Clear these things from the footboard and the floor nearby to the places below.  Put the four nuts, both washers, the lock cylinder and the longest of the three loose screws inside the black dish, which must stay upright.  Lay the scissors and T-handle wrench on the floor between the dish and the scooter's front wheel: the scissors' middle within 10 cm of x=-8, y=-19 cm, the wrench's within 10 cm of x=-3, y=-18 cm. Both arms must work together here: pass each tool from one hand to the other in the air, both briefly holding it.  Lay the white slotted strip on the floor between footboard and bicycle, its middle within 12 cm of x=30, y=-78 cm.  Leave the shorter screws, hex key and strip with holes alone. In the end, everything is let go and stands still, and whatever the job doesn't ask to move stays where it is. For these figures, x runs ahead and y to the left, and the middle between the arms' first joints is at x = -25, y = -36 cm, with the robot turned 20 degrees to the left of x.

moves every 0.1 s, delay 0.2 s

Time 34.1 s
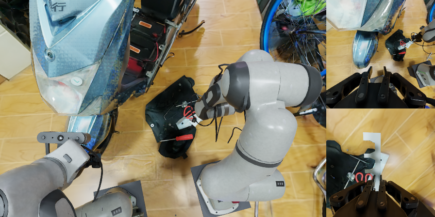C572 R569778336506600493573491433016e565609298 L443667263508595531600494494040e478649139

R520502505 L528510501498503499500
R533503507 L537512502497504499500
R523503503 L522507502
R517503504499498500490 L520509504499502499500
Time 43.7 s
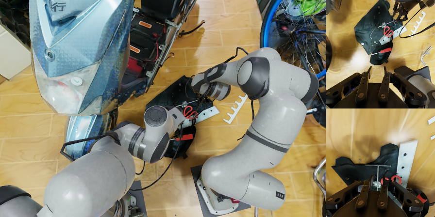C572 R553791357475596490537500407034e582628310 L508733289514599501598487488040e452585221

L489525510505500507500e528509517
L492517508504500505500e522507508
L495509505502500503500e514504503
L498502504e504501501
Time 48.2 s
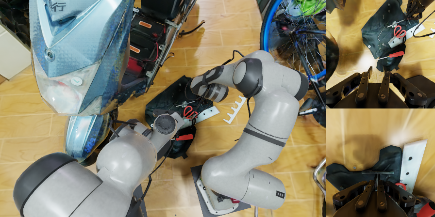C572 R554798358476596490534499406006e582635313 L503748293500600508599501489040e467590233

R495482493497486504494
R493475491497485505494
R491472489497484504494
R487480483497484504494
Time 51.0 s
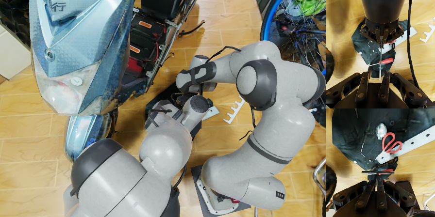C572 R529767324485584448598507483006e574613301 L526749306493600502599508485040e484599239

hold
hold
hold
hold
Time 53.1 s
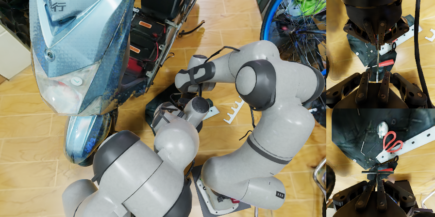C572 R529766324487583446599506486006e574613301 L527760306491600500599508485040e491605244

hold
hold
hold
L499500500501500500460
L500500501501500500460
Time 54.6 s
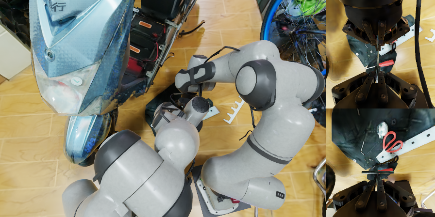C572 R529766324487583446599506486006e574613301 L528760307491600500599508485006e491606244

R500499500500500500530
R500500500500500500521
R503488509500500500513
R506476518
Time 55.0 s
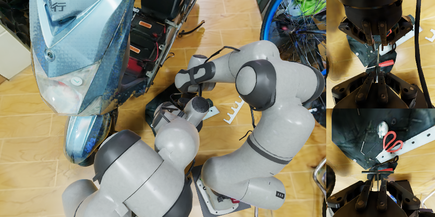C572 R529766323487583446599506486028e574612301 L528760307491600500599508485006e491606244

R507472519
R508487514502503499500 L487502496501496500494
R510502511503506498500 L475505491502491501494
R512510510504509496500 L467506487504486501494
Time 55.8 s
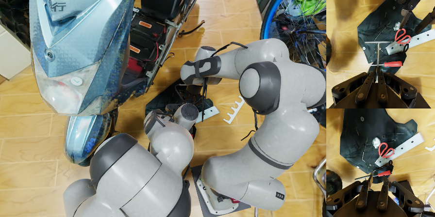C572 R535761334485587454596503473037e574609297 L514763302489599503599511509006e490604242

R508516505505509495500 L470504488505483501494
R507517503505509495500 L469505487505482501494
R508517503505509495500 L470506488504482501494
R507517504505509495500 L470508489505483501494
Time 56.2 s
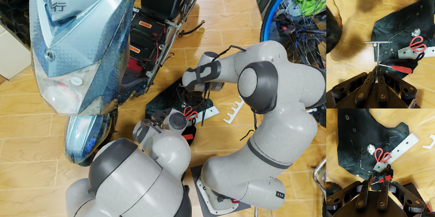C572 R539767336485591462591498459037e574609298 L501765297486599506593511536006e490603240

R507517503505509495500 L470509489505483501494
R506518503505508495500 L473513489505483501494
R506518503505508495500 L473516490504482501494
R505518503505509495500 L476521493504482501494
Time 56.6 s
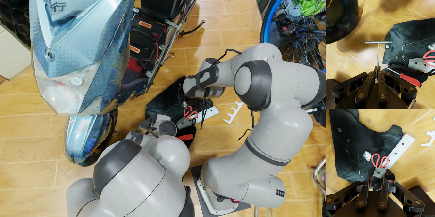C572 R542774337486594470584496447037e573611300 L489769292483598508580509559006e492605240

R505518503505509495500 L479524494505482501494
R504518502505509495500 L484528495505483501494
R503518502505509495500 L487531496505483501494
R503518502505509495500 L492533499504482501494
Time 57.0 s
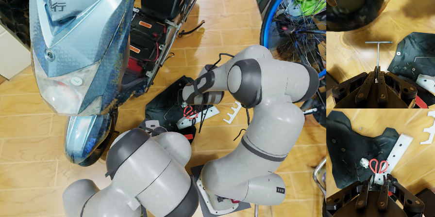C572 R544781338489597478576494435037e569615303 L478777288479597509561506579006e496612247

R503516502505508495500 L494530500504483501494
R502510501503505497500 L498519501503490501494
R501508501502502499500 L499515500502497500494
R503508502501501499500 L498514500
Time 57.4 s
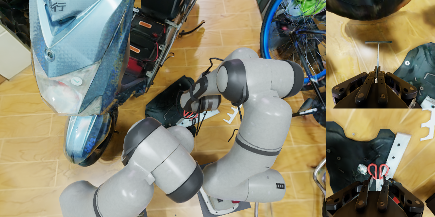C572 R544788338493599486567494426037e564619307 L475790288475596509540502592006e501624256

R503509502 L497517501
R501508501501501499500 L497515502500499500494
R500505502 L500510500
R501505501 L500507500
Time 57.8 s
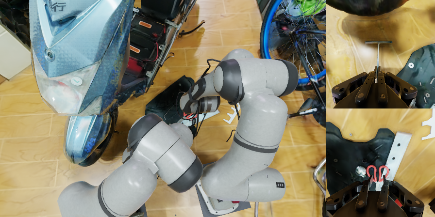C572 R545791339494599487566494425037e563621308 L474796288474596510538501592006e502631261

R501504501 L499507500
R502504501501501499500 L498508501
R502504501 L498508501
R501505501 L499507501
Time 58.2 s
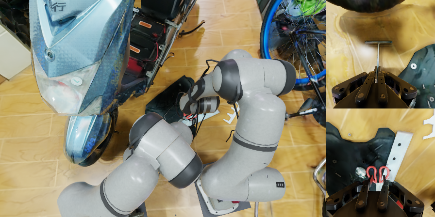C572 R545792339494599487565494424037e563623309 L474799288474596509538501593006e502634263

R500503501 L500503500
R501501502
hold
hold
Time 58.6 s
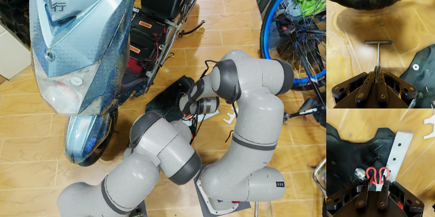C572 R545793339494599488564494424037e562624310 L473801288474596509538501593006e502637264

R501503501 L499500500500499500534
R501506501 L499500499500499500534
R501507501 L499500500500500500531
R501507501 L500500500500500500522
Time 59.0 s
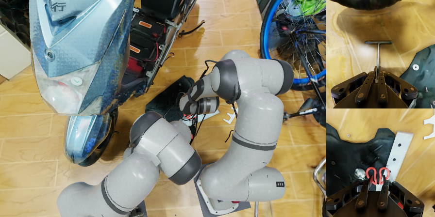C572 R546794339494599488564494424037e562624310 L473801288474596509537501593013e502637264

R501507502 L500500500500500500514
R501507502 L500500500500500500505
R501507501500501500500
R500507500
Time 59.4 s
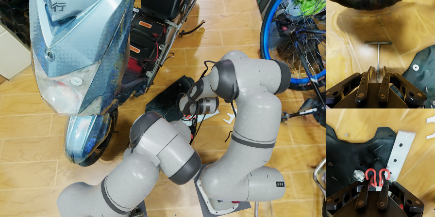C572 R546797339494599488564494423037e562627312 L473801288474596509537501593040e502637264

R500506500
R500507501
R500507501
R500507501
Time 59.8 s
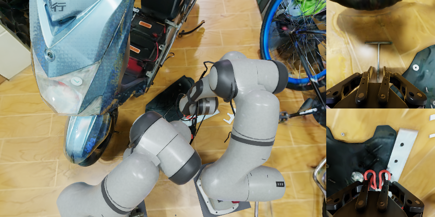C572 R546799339494599488563494423037e562629313 L473801288474596509537501593040e502637264

R500504501
R500500500
hold
hold
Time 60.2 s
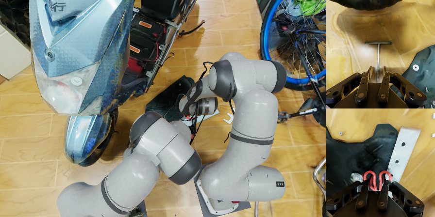C572 R546801339494599488563494423037e562631314 L473801288474596509537501593040e502637264

hold
R500500500500500500463
R501500500500500500463
R501500500500500500465
R501500500500500500470
R500500500500500500470
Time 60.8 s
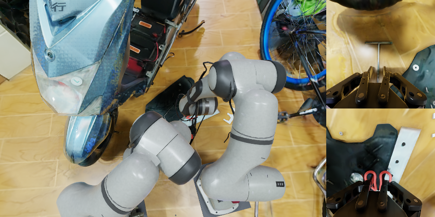C572 R546801339494599488563494423030e562630314 L473801288474596509537501593040e502636264

R500500500500500500470
R500485500 L501482500500501500500
R500469500 L502465499499503500500
R497463497497493503490 L502453497497510500500
R494470494494488506490 L502456496496516500500
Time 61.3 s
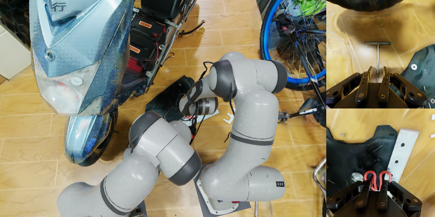C572 R546798340494599488563495423030e563628312 L474798288475596510538500592040e501633262

R495479495493487508490 L503462499496517499500
R494479494493487508490 L505462500495517499500
R489478492493487507490 L511464501495517499500
R487479492494487506490 L514466501496516500500
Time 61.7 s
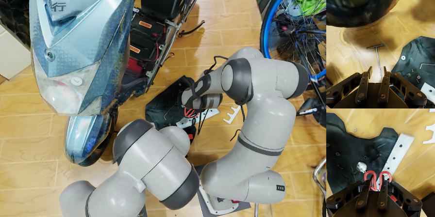C572 R545786337489597480576495435030e568618306 L476780288479597510558504581040e496615251

R492488495496492504490 L510480500498510501500
R493489493496492504490 L513482502497510500500
R490487490495489505490 L517480505497515500500
R491487493496492504490 L516481505497510499500
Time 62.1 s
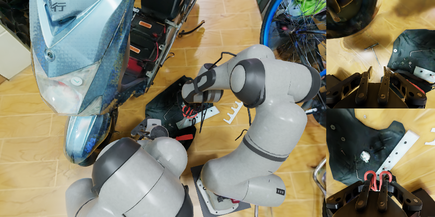C572 R541779334486594470586496449030e572614303 L481768289482598510574507567040e491603239

R492487494496492504490 L518484503497510500500
R490489490495489506490 L521486506497514501500
R490490493496492504490 L521487505497510500500
R490489494496492504490 L521488504496510500500
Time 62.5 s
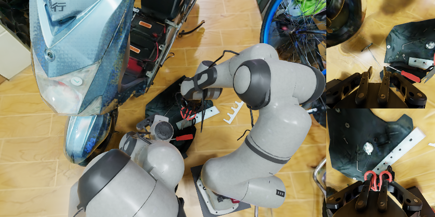C572 R537774330485591462592499462030e573613301 L489761291484598509585509551040e487599234

R489488489495489505490 L522489508497514500500
R491489493496492504490 L522490506498510500500
R492489495496492504490 L520490505497511500500
R490488489495489505490 L522489506497515500500
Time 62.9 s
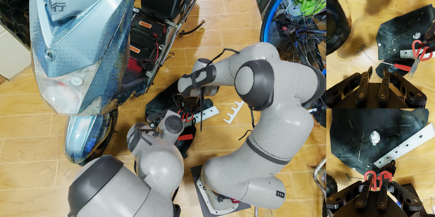C572 R532770326485588455597504475030e573612301 L500756294487599507593510535040e485596231

R490490492496492504490 L523489506497510499500
R496495499 L521490505496510500500
R502499500 L523490506496514500500
R502499500 L522490506497510500500
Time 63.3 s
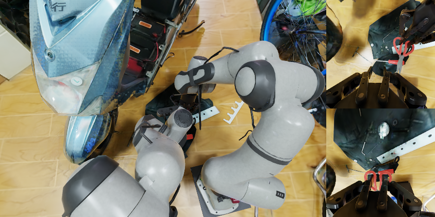C572 R528767323486585449599508486030e573612300 L509752297489599505598510518040e483595231

L519492507497509500500
L518495507498511500500
L522494508498511500500
L512498504498506501500
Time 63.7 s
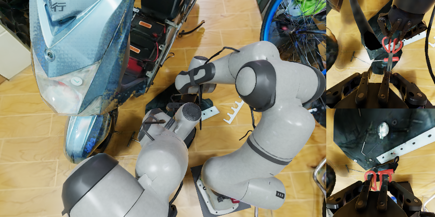C572 R529767323485585449599508486030e573612300 L518748300491600503600509500040e483596232

L505503505499503501500
L505506508499503500500
L508506509499503500500
L507506507
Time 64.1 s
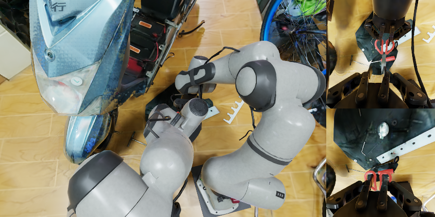C572 R529767323486584448599508486030e573612300 L523747302491600502599509491040e485597233

L505503505499502500500
L504503504
L503504505499502500500
L504504505
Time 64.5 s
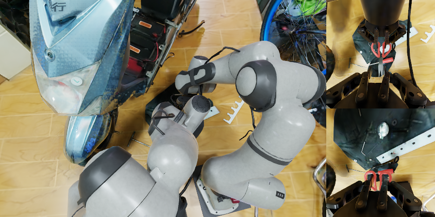C572 R529766323486584448599508486030e574612300 L526749305492600501599508487040e488599235

L504503503
L502502501
hold
hold
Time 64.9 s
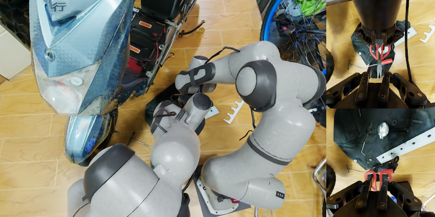C572 R529766323486584448599508486030e574612300 L528750307492600501599508485040e489601237

hold
L500509500
L501515500500501501500
L502516500
L502512500
L500508500
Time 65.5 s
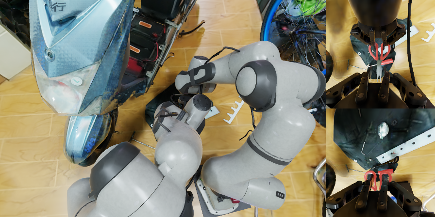C572 R529766323486584448599508486030e574612300 L528754306491600501598509485040e491603238

L498508502
L500508501
L501507500
L500507500
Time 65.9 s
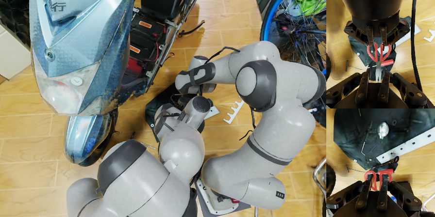C572 R529766323486584448599508486030e574612300 L528757307491600501598509485040e494605239

L499507501
L500504501
hold
hold
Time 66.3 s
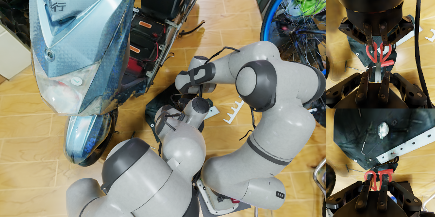C572 R529766323486584448599508486030e574612300 L527760307491600501598509485040e495606240

hold
L500500500500500501460
L500500500500500501460
L500500500500500501463
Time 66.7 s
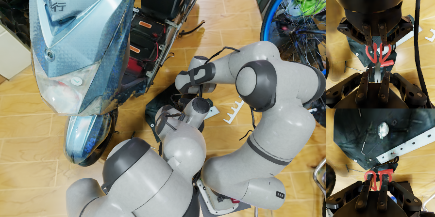C572 R529766323486584448599508486030e574612300 L528760307491600501598509484039e495607240

L499500501500500500473
L499500501500500500481
L499500501500500500482
L500500501500500500482
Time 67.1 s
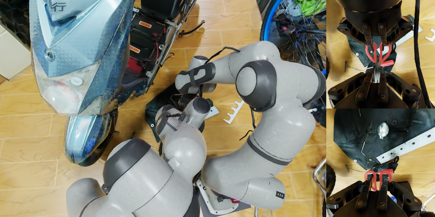C572 R529766323486585449599508486030e574612300 L528760307491600501598509484018e495607240

L500500500
L500500500
hold
R500500500500500500514 L499500500
R500500500500500500509
R500500500500500500509
hold
R502488510
